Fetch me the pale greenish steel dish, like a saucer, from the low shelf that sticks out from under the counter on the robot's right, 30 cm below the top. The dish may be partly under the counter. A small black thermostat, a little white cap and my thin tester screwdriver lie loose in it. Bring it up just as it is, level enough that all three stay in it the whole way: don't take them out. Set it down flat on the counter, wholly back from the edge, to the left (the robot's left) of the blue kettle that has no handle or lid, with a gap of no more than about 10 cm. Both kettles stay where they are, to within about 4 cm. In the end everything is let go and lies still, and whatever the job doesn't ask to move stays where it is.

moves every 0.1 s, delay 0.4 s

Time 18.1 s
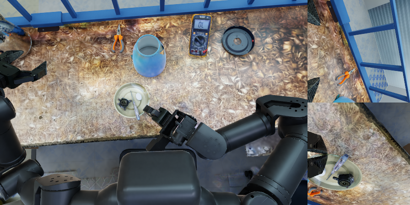C577 R490718293449576540440435546005e603657270 L397680340534558574590501457095e390683232

R489503507
R486503508
R487503508500501500496
R486503508
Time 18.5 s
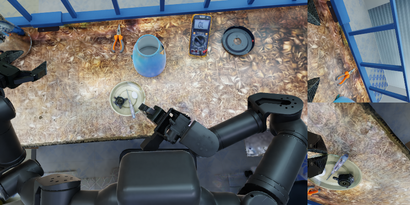C577 R486719295449576540440435547004e598659272 L397680340534558574590501457095e390683232

R486503508
R486503508501501501496
R486503508
R490502505
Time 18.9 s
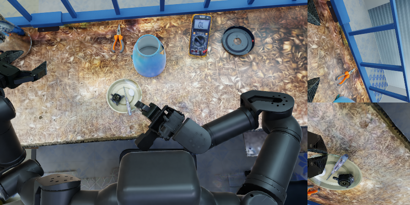C577 R482721298450576541441435548004e593661275 L397680340534558574590501457095e390683232

R492502507
R491502509
R490502512500501500496
R489502512
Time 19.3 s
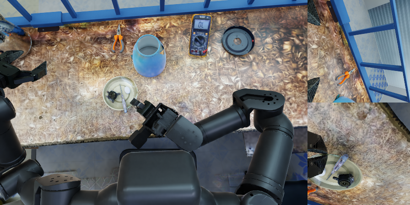C577 R477722301450576542442435549004e588663276 L397680340534558574590501457095e390683232

R489503511
R489504511500501501496
R489503512
R489503511
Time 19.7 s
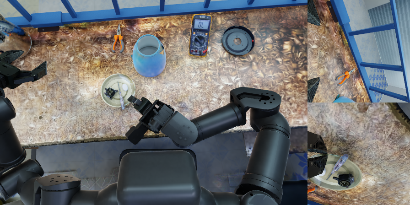C577 R474723305451576542442435549004e585663277 L397680340534558574590501457095e390683232

R493501507
R494501508501501500496
R492502511
R492503513
